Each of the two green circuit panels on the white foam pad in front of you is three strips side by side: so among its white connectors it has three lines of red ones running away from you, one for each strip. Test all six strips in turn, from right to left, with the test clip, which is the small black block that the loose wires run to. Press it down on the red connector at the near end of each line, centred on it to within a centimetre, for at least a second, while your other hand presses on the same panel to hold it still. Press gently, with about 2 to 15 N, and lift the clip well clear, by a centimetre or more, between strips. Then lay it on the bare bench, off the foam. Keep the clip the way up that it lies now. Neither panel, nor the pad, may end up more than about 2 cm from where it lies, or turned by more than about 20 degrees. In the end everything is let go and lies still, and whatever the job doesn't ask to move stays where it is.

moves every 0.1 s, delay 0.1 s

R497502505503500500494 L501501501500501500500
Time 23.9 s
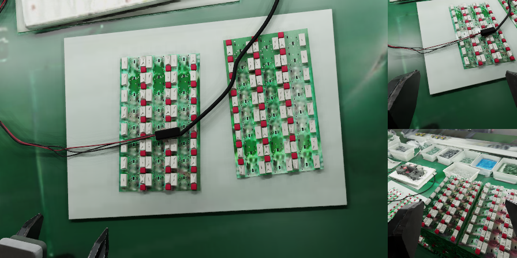C576 R583622273440534573579511560080e582635208 L421693247518557580598494482080e454681189

R494504510506499499494 L502501502499503501500
R487507520512498498491 L504502505499506501494
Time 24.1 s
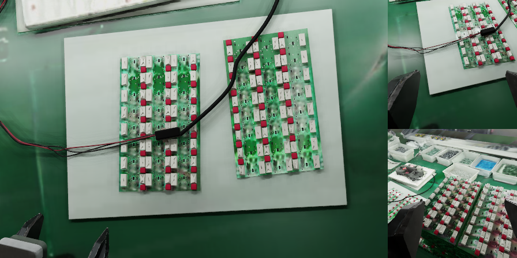C576 R583623274441532574579510560076e582636208 L421693247518557580598494482080e453681189

R482509528515496497494 L505502507499508502494e488491492
R478511537518495495491 L506504508499510502493e486489491
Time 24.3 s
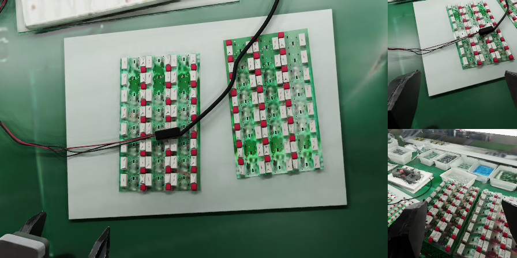C576 R581624277441527576579504561071e582639210 L421694248520558579598495479077e452680188

R477512543518494492493 L509503509499511502500
R478511548517493489490 L510503511500511501495
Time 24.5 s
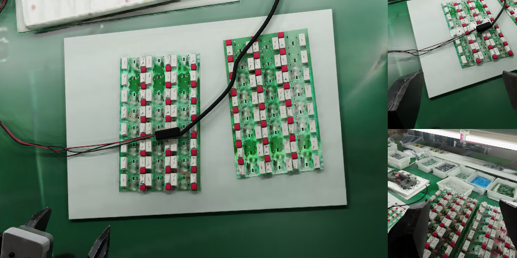C576 R578625283439520577577495563066e582644213 L422694249524560576596496473073e450678187

R481511551515492486493 L509503510499511502500
R484510552511492483491 L508503509499511502495e485491499
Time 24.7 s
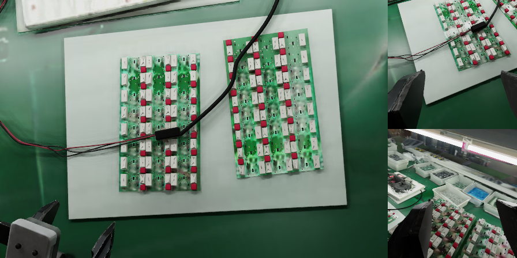C576 R573626292436515576574483565060e582647219 L424695251528561574594496467070e448678187

R485511551508492481494 L507503509498511503500e484490498
R486511546504494478491 L509503510499511502495
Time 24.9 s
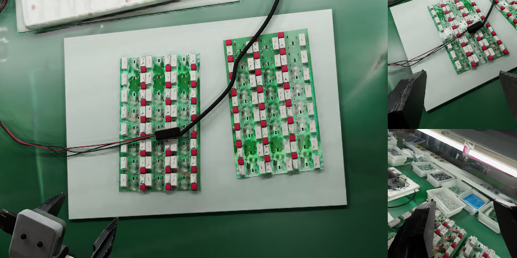C576 R570626301434515573568471567055e581646227 L425696253532563571592498461067e446677187

R487513542501495477493 L509504510499510501500
R487514536497496476491 L508503509499510502495
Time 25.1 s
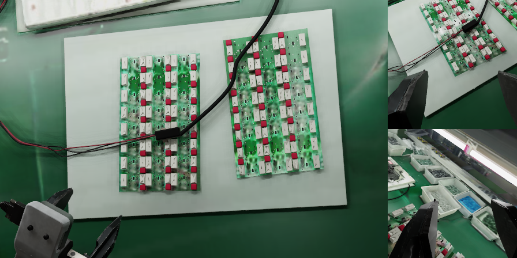C576 R566626309433520571561461569050e580642235 L427697254536564568589498455064e443675187

R486514532494497476494 L506503509499511503500e485492505
R485516526492499475491 L506503509499511503494e485491505
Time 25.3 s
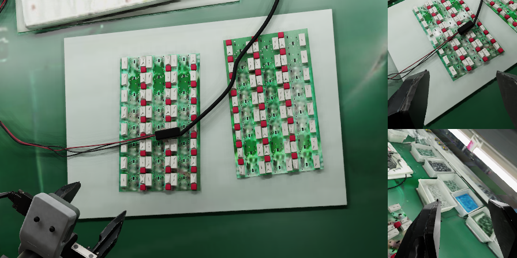C576 R563627315434529569553453571044e578639242 L428697256539565565586498450061e441674188

R483516522491500475493 L507503510499511502500
R480516518490502476490 L508503510499510501495
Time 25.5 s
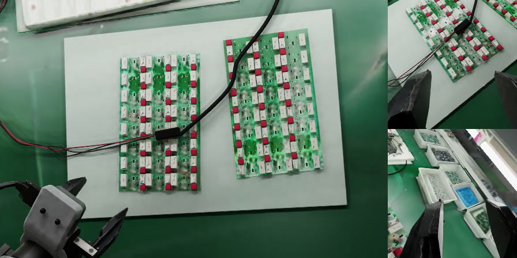C576 R559628320438540567545448573039e575636248 L429698257542567561583499444058e438673189

R477514516490503477493 L507502510500510502500
R472514512490503478491 L506502509499510502495
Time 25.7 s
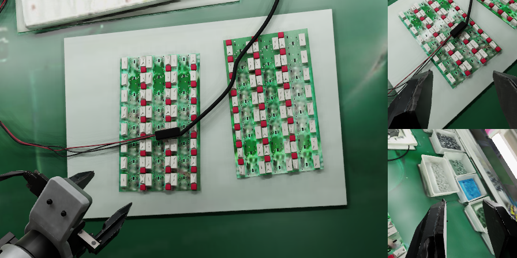C576 R554630323444552565538447575033e573634251 L431699259545568558579499439055e437672191

R468513509491504478494 L506502509499510503500e487492510
R463515505490505478491 L505503509499510503495e486491511
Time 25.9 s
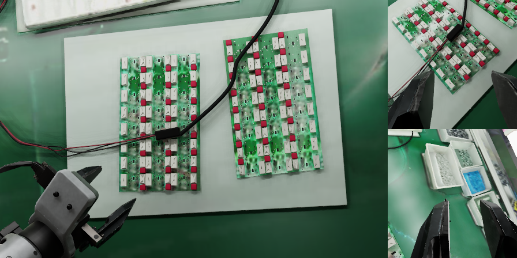C576 R548632326452562562532447578028e570632254 L432700261548569554575500434052e435672193

R459515502491506479493 L507502510499511502500
R453518498491508481491 L507502511500510501495
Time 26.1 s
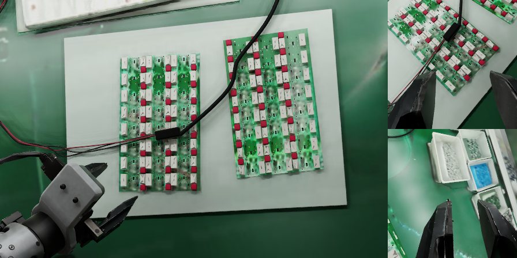C576 R541635327462571559527448581023e567631258 L433701262550571550571500429049e432670194

R450519495491509482494 L506502510499510502500
R447521491491509485491 L505502509499510503495
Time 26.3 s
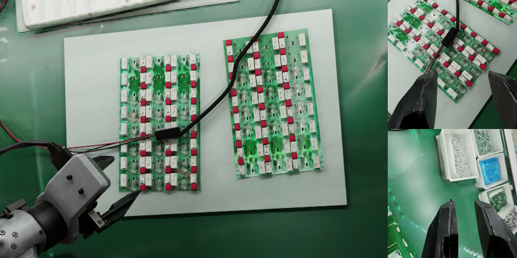C576 R531639326472579555524451584017e562630262 L435701264553571546566500425046e431670197

R449521490492509488494 L505502510499511503500
R451523489494509493494e458493517 L505502510499511503495
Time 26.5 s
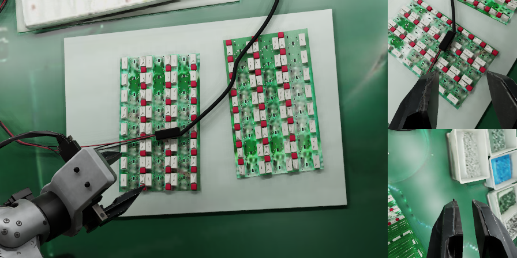C576 R520644324481585550522454586012e555629266 L437702266555572542561500421043e430670200

R451523488495508496500e457496514 L505502510499510503500e490491516
R453527486494507500492 L504502509499510503495e490489515
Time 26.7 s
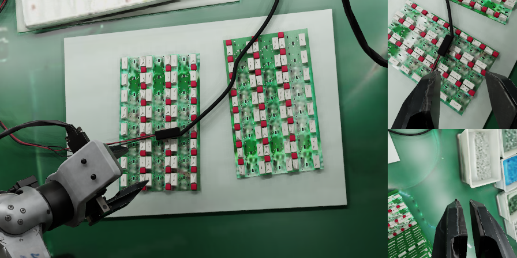C576 R511649322487588546524458587007e547629269 L438703267556574537555500417040e429669202

R453530486494506503495 L506501510500510502500
R457531488495505508500 L507501512500510501500
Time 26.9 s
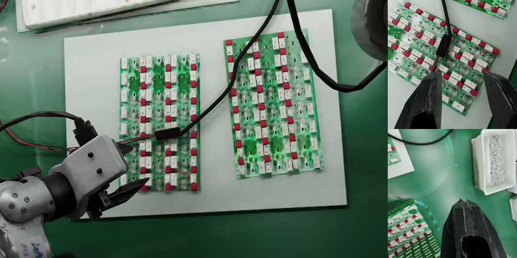C576 R502656319488590541526463589000e540631271 L439704268557576532550499413038e427667205

R459534488494504511500 L505501511500510502500
R462535489495501515500 L503502510499510503500
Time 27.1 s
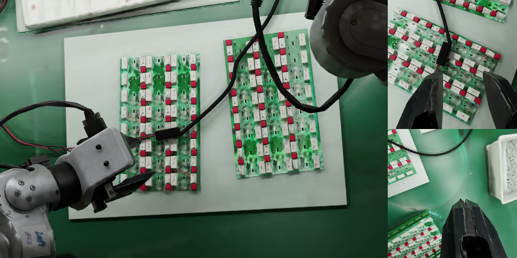C576 R495665316486592536530470590000e535636272 L441704270559576528545499410037e427667208

R464535490496500517500 L503502510499510503500
R468537492496498520500 L504501511499510503500e495491520
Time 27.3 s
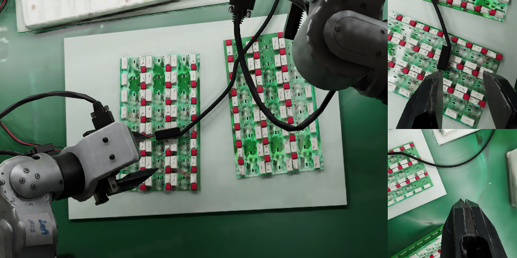C576 R490674313479593529534479592000e531644270 L442705272559577524539498408037e426667211

R468536493497496521500 L504501511499510503500e496490520
R473536495497494522500 L506501510499510502500
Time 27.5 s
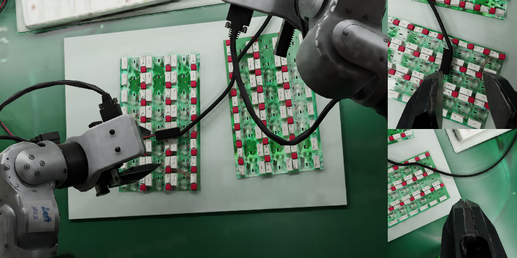C576 R486684310468592523535489593000e531653268 L443706273559579518532498405037e426666215

R476536495498493522500 L507501511500510501500
R480530496498492520500 L505500510500509502500
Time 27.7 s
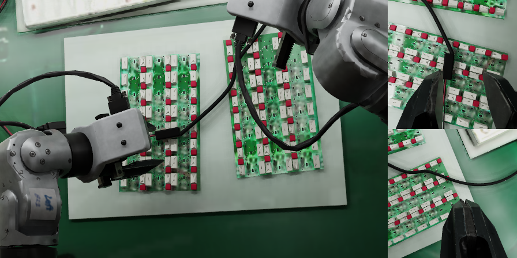C576 R484693308458589519535497594000e532661264 L445707275559580514527497404037e426665218

R480525496499491518500 L503500510500508502500
R484515498500493514500 L501499509501506502500e499492513
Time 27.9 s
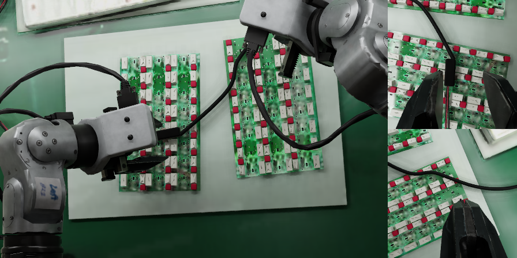C576 R482701307448584514533504594000e533666260 L446707276559580510521496402037e426665221

R486510498501494511500 L501498508501504501500e497490511
R488500500502495507500 L500496506
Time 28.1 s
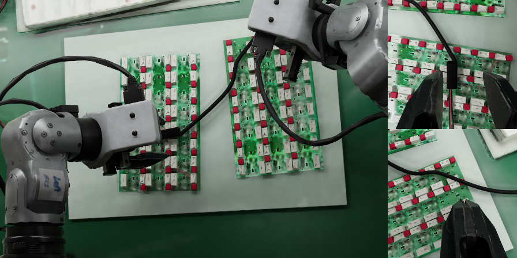C576 R481706306442581511530508595000e533668259 L446708276558581506517495402037e427665223

R489495501502496504500 L501495506
R490492501502497502500 L499493507
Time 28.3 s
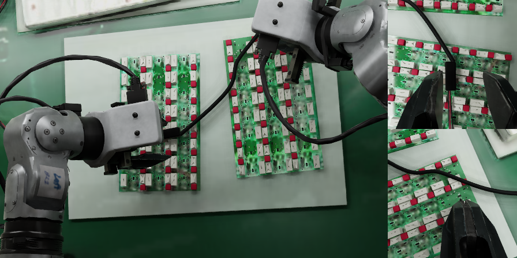C576 R481708306440579510529509595000e533668258 L447709276558581504515494401037e426663224

R489490501503497502500 L498492508503499500500
R489488501504497502500 L498492508503499500500
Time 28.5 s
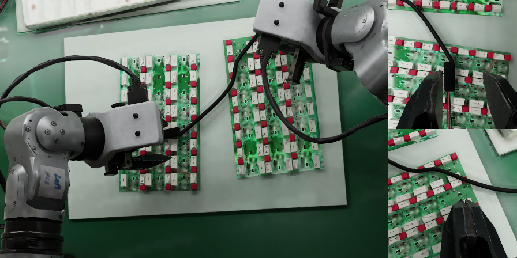C576 R481708306440579510529510595000e533668258 L447709276558581504515494401037e426663224

R489488501504497502500 L499494507
R491491501503497501500 L499496504
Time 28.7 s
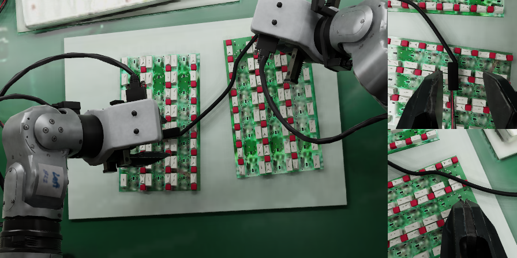C576 R480707306439578510528509596000e533668258 L447708277558581505515495401037e426663224

R495495500 L499497503
R498498500 L499498502
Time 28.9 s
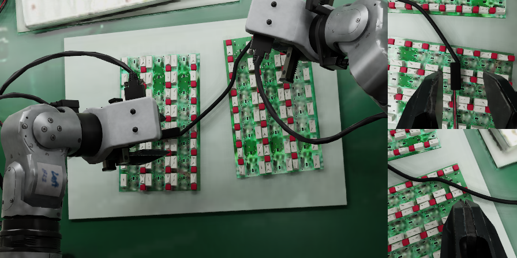C576 R479706307438578511526508596000e533668259 L447707277558581506516496401037e426663224

hold
hold
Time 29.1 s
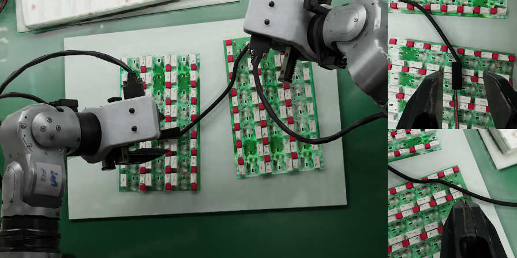C576 R479705306438578511526507596000e533667259 L447707278558581507516496401037e426663224

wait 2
L501502501
L501504502
L501505502
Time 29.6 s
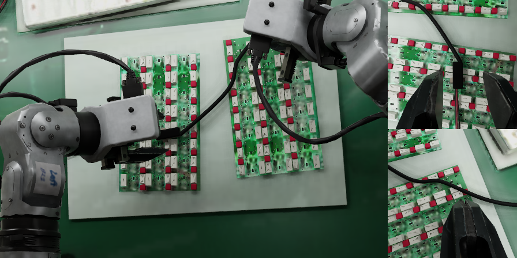C576 R479705306438578511526507596000e533667259 L446707278558581507517497401037e426663224

L501507502
L502507502
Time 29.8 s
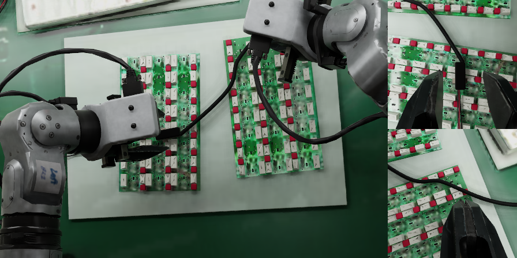C576 R479705306438578511526507596000e533667259 L446707279558581507517497401037e426663225

L502507502e500497504
L501506500e498496502
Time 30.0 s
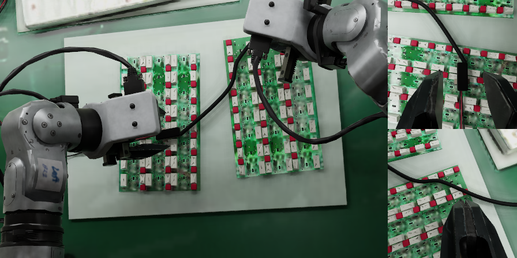C576 R479705306438578511526507596000e533667259 L447708279558581508517497401037e427663226

L502507498
L502508498
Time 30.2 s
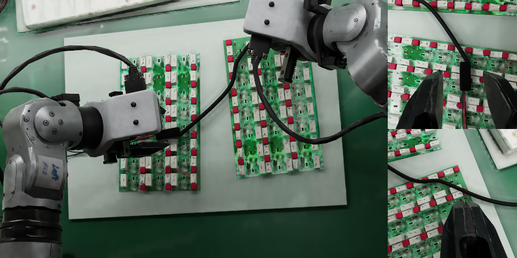C576 R479705306438578511526507596000e533667259 L446709280558581507517497401037e426662226

L501507499
L502507499
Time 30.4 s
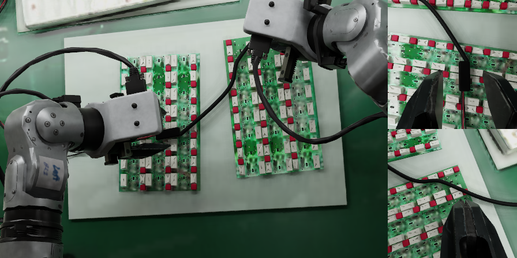C576 R479705306438578511526507596000e533667259 L446710280558581507517497402037e426663226

L502507499
L502508499
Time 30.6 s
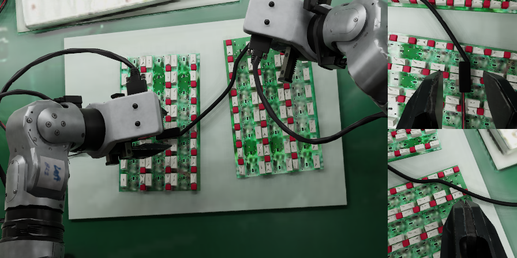C576 R479705306438578511526507596000e533667259 L447711280558581507517497402037e427663227

L501506499
L501506499
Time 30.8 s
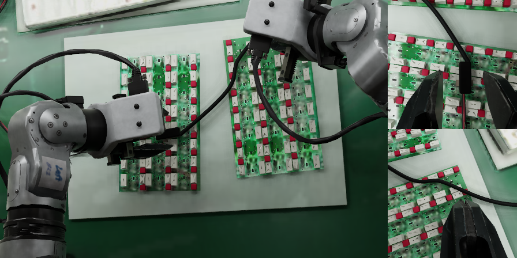C576 R479705306438578511526507596000e533667259 L447712280558581507517497402037e427663227

L500506498
L501506497e498497499
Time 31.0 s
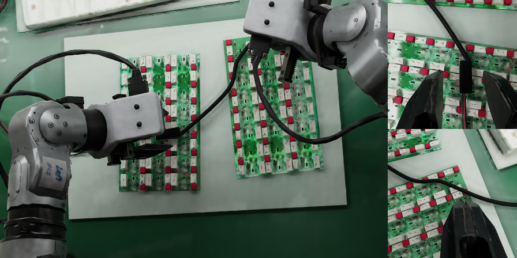C576 R479705306438578511526507596000e533667259 L446712280558581507517497402037e427663227

L501506496e498497499
L501506495
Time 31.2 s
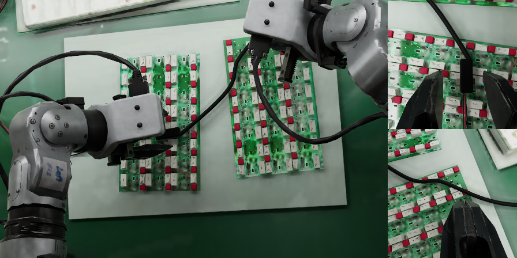C576 R479705306438578511526507596000e533667259 L446713279558581508517497401037e427663227

L501506496
L500507496
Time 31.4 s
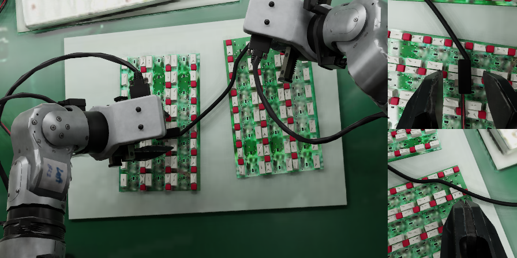C576 R479705306438578511526507596000e533667259 L446714279558581508517497401037e427663227

L500507495
L500508494
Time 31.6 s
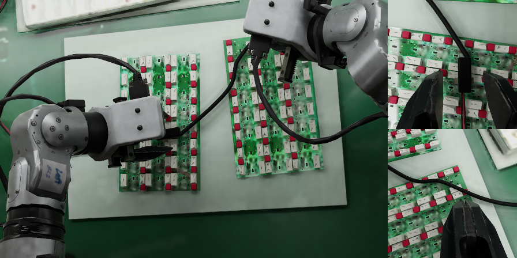C576 R479705306438578511526507596000e533667259 L446714279558581508517498401037e427663227

L501508494
L500500500500500500500
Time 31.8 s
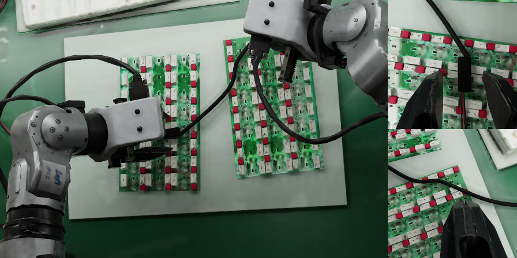C576 R479705306438578511526507596000e533667259 L446714279558581508516498401037e427663227

hold
hold
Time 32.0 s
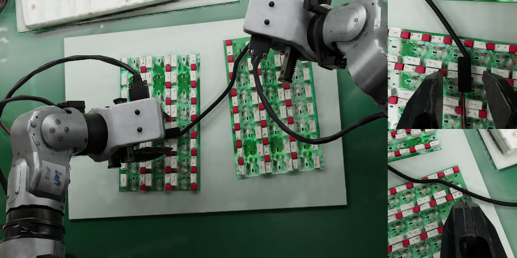C576 R479705306438578511526507596000e533667259 L446714279558581508516499401037e427663227

hold
L502499500
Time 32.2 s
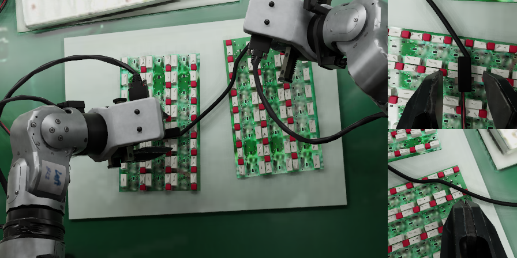C576 R479705306438578511526507596000e533667259 L446714279558581508516498401037e427663227

L504497500498500500500
L504497500
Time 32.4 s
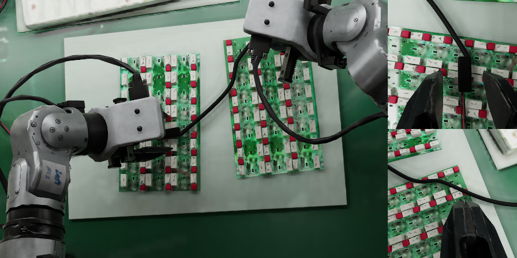C576 R479705306438578511526507596000e533667259 L446714279558581508517498401037e427663227

L503499500
hold
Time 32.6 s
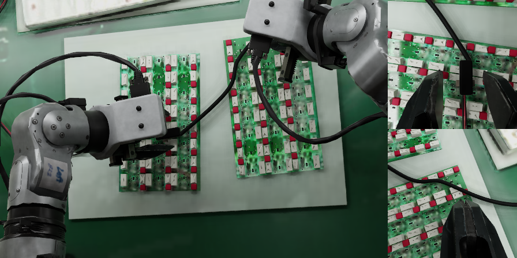C576 R479705306438578511526507596000e533667259 L447713280558581508517497402037e427663227

hold
hold
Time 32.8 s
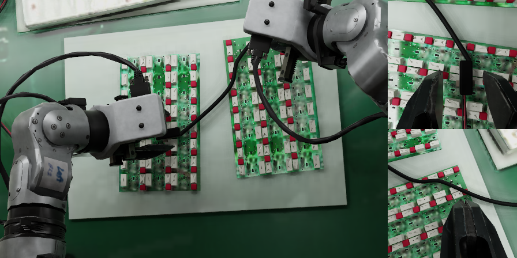C576 R479705306438578511526507596000e533667259 L447713279558581508517497402037e427663227

hold
L501500499500500500464
L501500499500500500464
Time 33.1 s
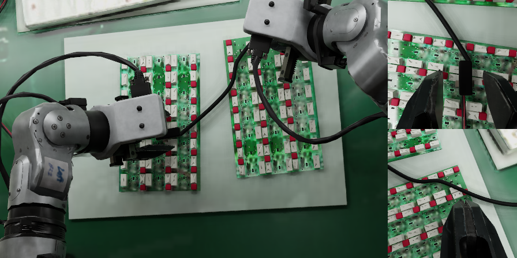C576 R479705306438578511526507596000e533667259 L447714279558581508517497402030e427663227

L501500499500500500478
L499501499500500500491
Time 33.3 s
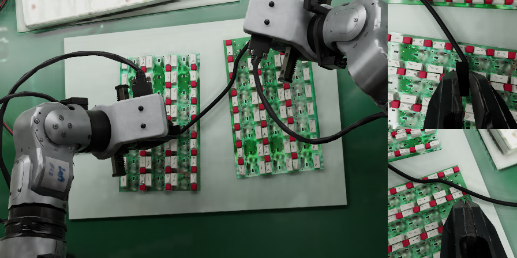C576 R479705306438578511526507596000e533667259 L447713279558581507517497401011e427663227

L499501499500500500491
L499501499500500500491
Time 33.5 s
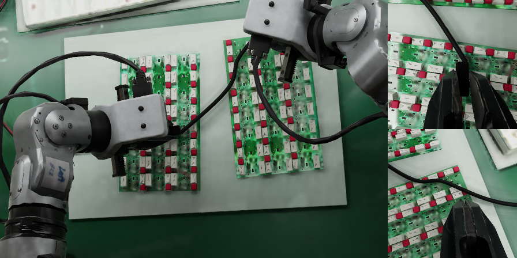C576 R479705306438578511526507596000e533667259 L447713279558581507517497401011e427663227

R495505503 L502490499
R491510506 L505478499
